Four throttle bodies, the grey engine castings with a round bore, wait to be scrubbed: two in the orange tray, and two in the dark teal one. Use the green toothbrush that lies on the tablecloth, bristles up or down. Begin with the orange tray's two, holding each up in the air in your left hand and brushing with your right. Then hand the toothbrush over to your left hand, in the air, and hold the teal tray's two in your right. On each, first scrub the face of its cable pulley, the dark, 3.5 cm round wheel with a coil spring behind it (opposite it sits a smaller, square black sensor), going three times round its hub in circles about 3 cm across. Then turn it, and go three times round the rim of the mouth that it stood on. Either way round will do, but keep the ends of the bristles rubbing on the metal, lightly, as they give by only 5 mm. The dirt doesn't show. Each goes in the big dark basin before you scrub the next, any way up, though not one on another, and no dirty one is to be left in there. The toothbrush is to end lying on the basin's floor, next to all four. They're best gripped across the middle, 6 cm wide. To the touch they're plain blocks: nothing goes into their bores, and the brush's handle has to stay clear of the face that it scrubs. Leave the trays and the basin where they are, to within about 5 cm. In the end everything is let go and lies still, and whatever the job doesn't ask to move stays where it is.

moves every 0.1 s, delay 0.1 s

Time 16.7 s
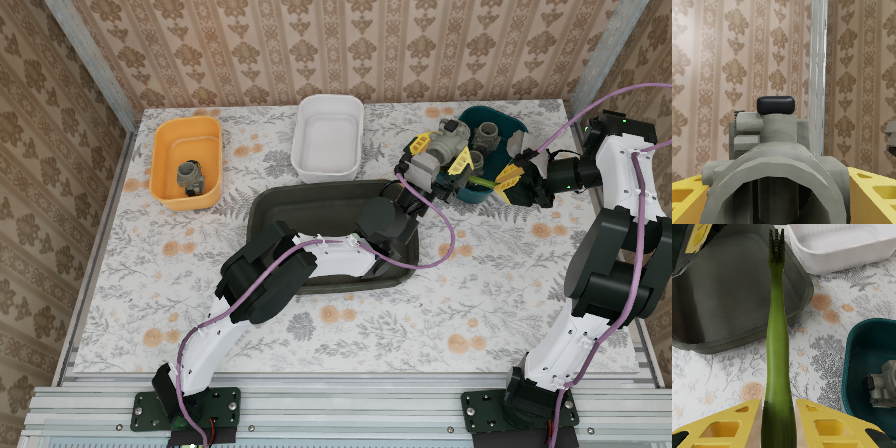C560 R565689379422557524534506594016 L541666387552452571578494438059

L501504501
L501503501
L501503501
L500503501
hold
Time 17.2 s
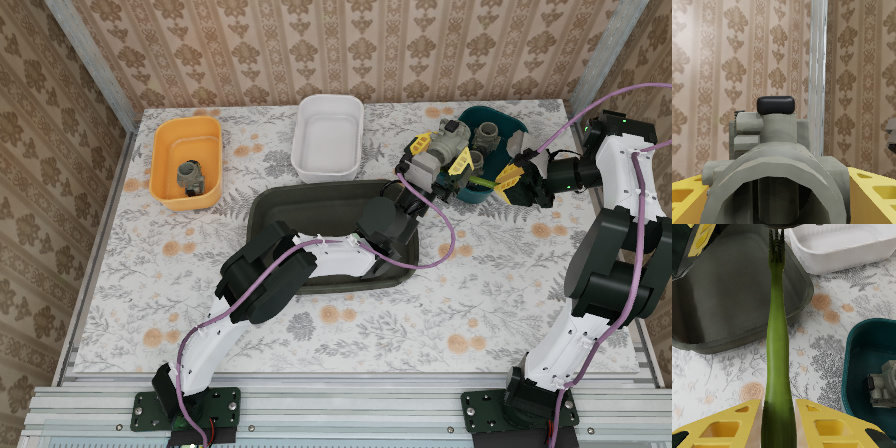C560 R565689379422557524534506594016 L542666387553453571578494438059

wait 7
R503496498499501500490
R505493496497502501490
R507489494496503501490
R508488492495503501490
R506490491495503502490
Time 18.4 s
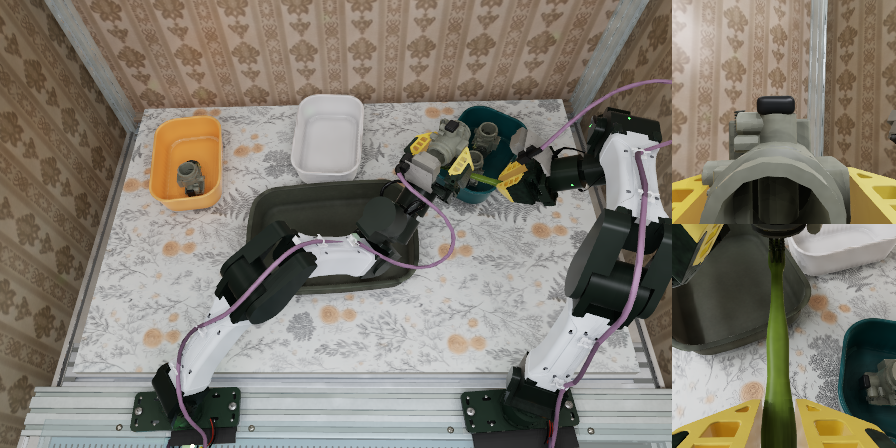C560 R567686379422557525536507593016 L542666387553453571578494438059

R504492491495502502490
R502495492496501501490
R502496494497501501490
R501497496
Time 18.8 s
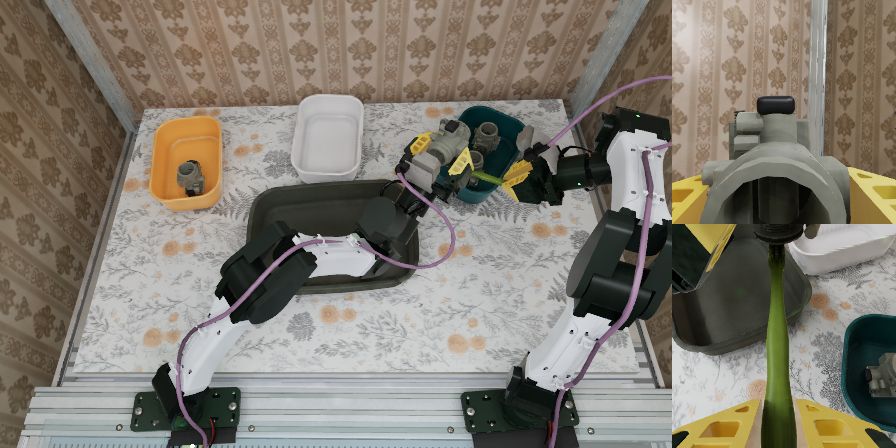C560 R568685377422558525537510592016 L542666387553453571578494438059

R501497496
R501497497
R501497497
R501498497
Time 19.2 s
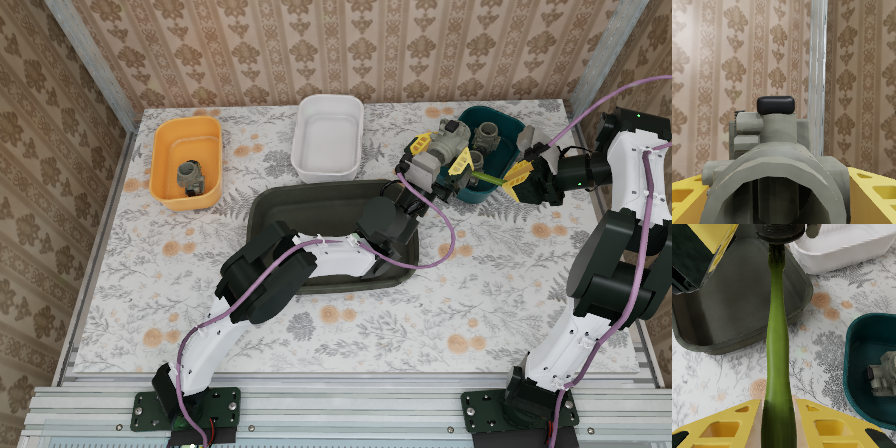C560 R568684377422558524537511592016 L542666387553453571578494438059

R500498498
hold
hold
hold
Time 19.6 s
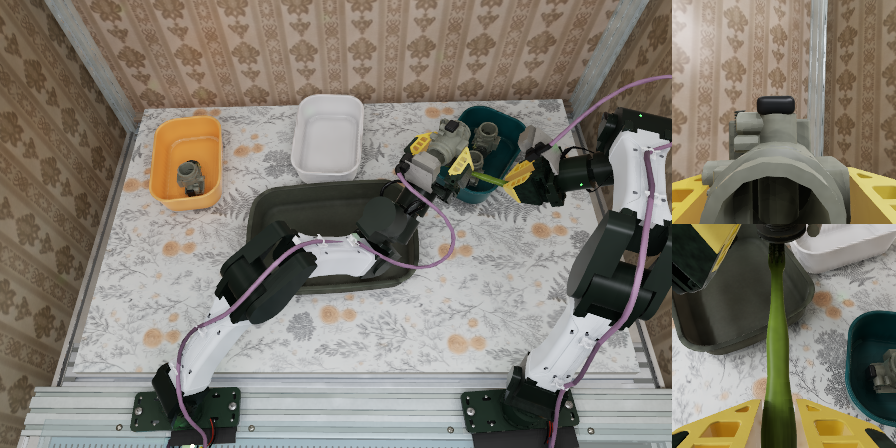C560 R568684377422558524537512592016 L542666387553453571578494438059

R492499499500497500490
R485500498499495500490
R482501507505493498490
R481502516511492496490
R484501524517493495490
R491500531521494494490
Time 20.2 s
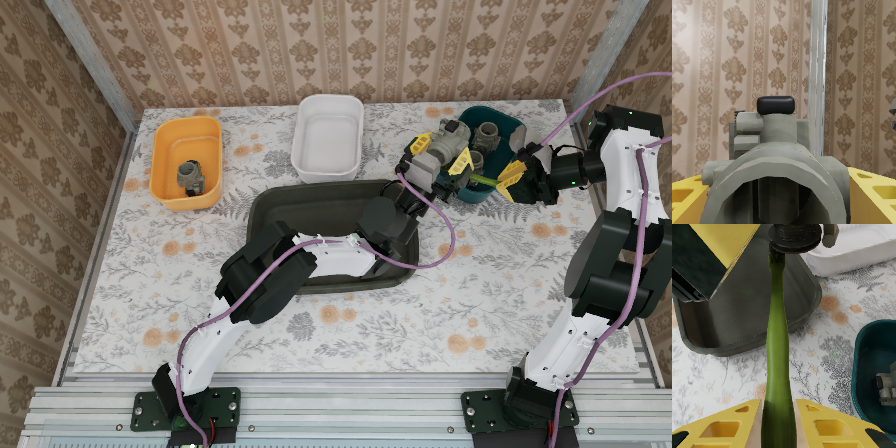C560 R563684378422558522532508594016 L542666387553453571578494438059

R500499531520497494490
R507498529519500495490
R511499520512502497490
R513500511506503499490
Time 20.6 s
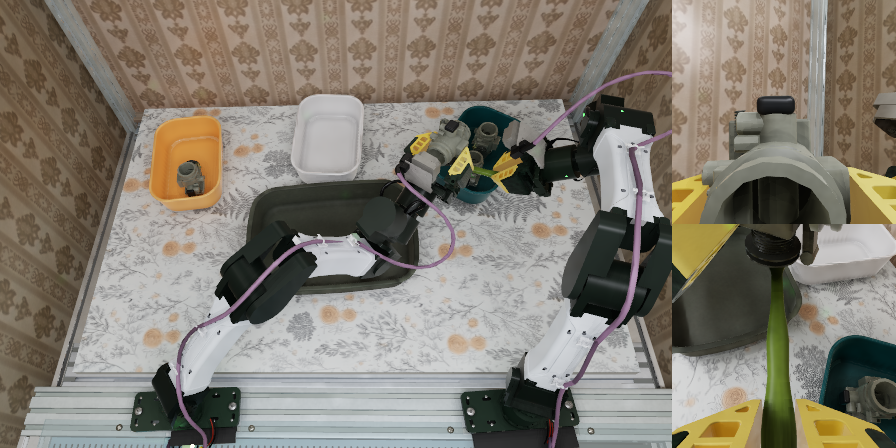C560 R564684383424558528531494595016 L542666387553453571578494438059

R513500499498505501490
R515501491493506503490
R510500482488505505490
R504499477484504507490
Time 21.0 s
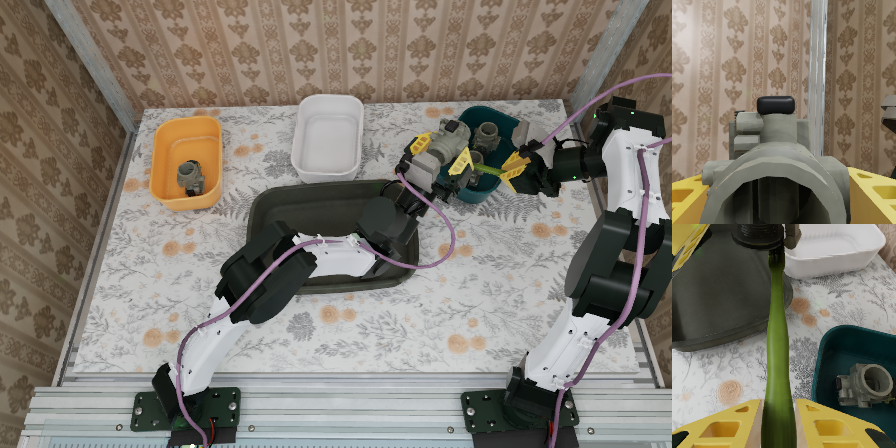C560 R569684380424558529537502593016 L542666387553453571578494438059

R495499477485502507490
R489498480486499506490
R485500490493497503490
R483501498499495501490
